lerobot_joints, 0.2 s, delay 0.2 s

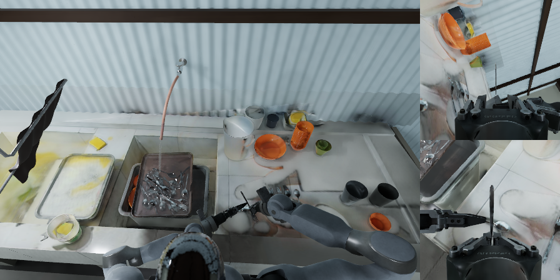R joints -111 -19 56 128 108 -38 19, 405 -237 191, 39 24 -89, 50 -87 -2, 4. L joints 44 -60 39 -102 -103 -8 3, 418 -204 200, 50 -86 -1, -31 -19 93, 41. Camera -76 -44 1296, 65 1 -76, -1 -100 -2
{"right_j1.pos": -110.5, "right_j2.pos": -18.6, "right_j3.pos": 56.4, "right_j4.pos": 127.5, "right_j5.pos": 108.2, "right_j6.pos": -37.6, "right_j7.pos": 19.2, "right_grip.pos": 4, "left_j1.pos": 43.7, "left_j2.pos": -59.7, "left_j3.pos": 39.2, "left_j4.pos": -102.0, "left_j5.pos": -102.6, "left_j6.pos": -7.9, "left_j7.pos": 2.9, "left_grip.pos": 40}

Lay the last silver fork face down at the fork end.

{"right_j1.pos": -107.0, "right_j2.pos": -21.1, "right_j3.pos": 52.1, "right_j4.pos": 127.6, "right_j5.pos": 108.9, "right_j6.pos": -35.8, "right_j7.pos": 18.3, "right_grip.pos": 0, "left_j1.pos": 43.1, "left_j2.pos": -63.8, "left_j3.pos": 38.3, "left_j4.pos": -98.4, "left_j5.pos": -101.9, "left_j6.pos": -7.0, "left_j7.pos": 2.0, "left_grip.pos": 42}
